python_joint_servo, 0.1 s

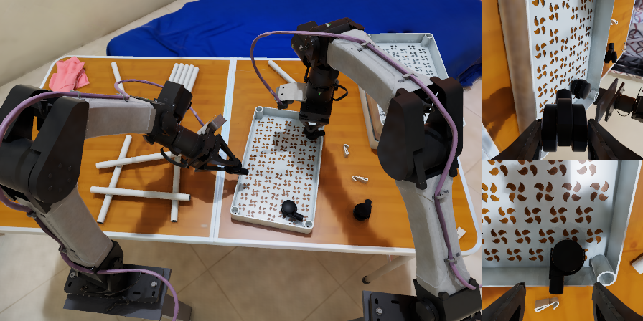R joints 28 139 126 -78 0 -56, 415 -88 88, 0 1 -100, 99 -11 0, 48. L joints -15 102 53 -29 53 -16, 272 101 86, -8 -81 -59, -3 -59 81, 32. Camera -78 0 731, 49 10 -87, 11 -99 -5
right.servo_j([0.487, 2.418, 2.203, -1.355, -0.005, -0.973])
right.gripper.move(0.048)
left.servo_j([-0.257, 1.782, 0.917, -0.498, 0.930, -0.284])
left.gripper.move(0.032)

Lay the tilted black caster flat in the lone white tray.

right.servo_j([0.475, 2.451, 2.271, -1.401, 0.004, -0.993])
left.servo_j([-0.260, 1.774, 0.913, -0.494, 0.932, -0.287])
left.gripper.move(0.028)
